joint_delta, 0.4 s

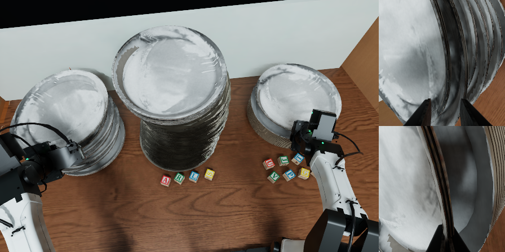R joints -21 88 60 -22 -4 87, 387 -388 152, 62 -19 -76, -73 22 -64, 4. L joints 26 81 85 -57 14 100, 338 379 284, 63 7 -77, -75 -20 -63, 26. Camera 54 11 912, 46 -3 -89, -10 -99 -2

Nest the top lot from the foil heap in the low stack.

R505501482501513509496 L500500500500500500499
